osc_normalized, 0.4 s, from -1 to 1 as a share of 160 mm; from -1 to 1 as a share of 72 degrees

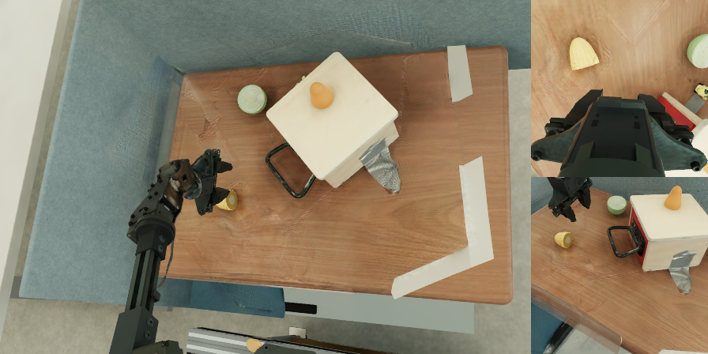R 320 116 98, 30 -4 -95, 95 -11 31, 30. Camera 162 -243 784, 22 38 -90, 14 -92 -35

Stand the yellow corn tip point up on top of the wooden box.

[-0.123, 0.130, -0.145, -0.119, 0.163, 0.125, -0.94]
